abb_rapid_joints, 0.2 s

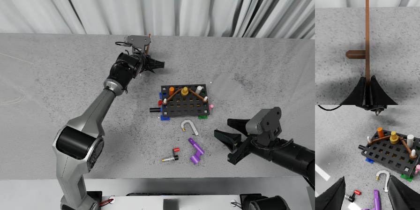R joints 8 50 -54 41 58 -32, 206 -127 217, 53 65 -54, 61 -74 -28, 48. L joints -23 117 -100 7 39 -23, 520 106 64, 66 -15 -73, -13 -99 9, 5. Camera 61 52 740, 37 0 -93, 2 -100 0
T_ROB_R: MoveAbsJ [8.2,49.8,-54.4,41.3,57.7,-32.0], vmax, fine, tool0;
T_ROB_R: g_MoveTo 48.5;
T_ROB_L: MoveAbsJ [-23.4,116.6,-100.2,6.7,38.9,-22.6], vmax, fine, tool0;
T_ROB_L: g_MoveTo 4.6;

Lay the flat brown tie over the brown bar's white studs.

T_ROB_R: MoveAbsJ [18.1,58.0,-62.3,35.6,60.0,-15.9], vmax, fine, tool0;
T_ROB_R: g_MoveTo 47.6;
T_ROB_L: MoveAbsJ [-24.2,110.2,-94.4,10.7,38.3,-14.4], vmax, fine, tool0;
T_ROB_L: g_MoveTo 0.0;
